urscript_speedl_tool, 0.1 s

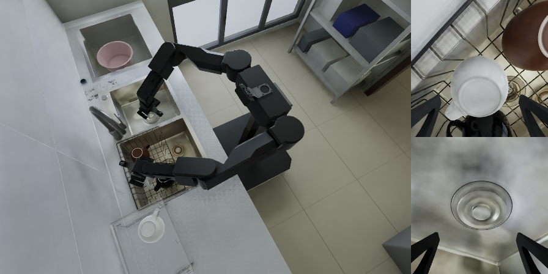R -360 1149 661, -13 98 12, -56 2 -83, 98. L -326 1041 234, -22 97 7, 30 0 95, 99. Base. Camera 1221, 0 92 39, 100 0 0

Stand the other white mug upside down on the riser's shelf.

speedl(in_tool([-0.039, -0.011, -0.166, -0.04, -0.01, 0.03]), a=5) # right
rq_move(1) # right
speedl(in_tool([-0.012, 0.000, 0.053, 0.00, 0.00, 0.00]), a=5) # left
rq_move(0) # left
set_base([0.000, 0.000, 0.00])
